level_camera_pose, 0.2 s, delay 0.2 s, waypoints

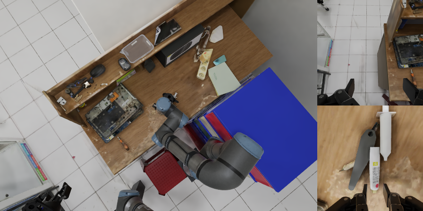R 28 1299 171, 0 100 0, 86 0 -50, 33. L -455 925 -236, -26 88 40, 81 -3 59, 87. Camera 1345, 0 99 16, 100 0 0
R507825293500600500586500450033 L386731191474588540581497559087

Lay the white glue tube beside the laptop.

R507826292499600500586500449033
